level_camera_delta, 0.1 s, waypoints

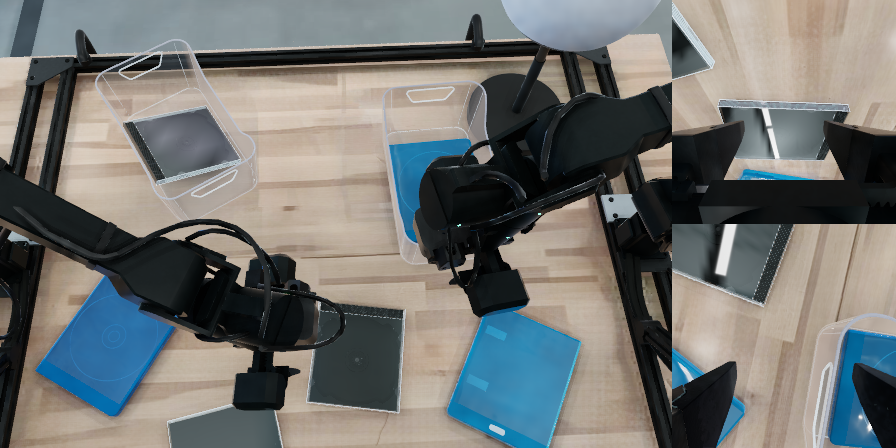R 133 661 256, -28 96 -2, -24 -5 97, 62. L -64 755 169, 45 89 -2, 5 0 100, 69. Camera 808, -1 91 41, 100 1 0

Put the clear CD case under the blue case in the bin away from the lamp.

R469579388494536521508 L500500500499500500501
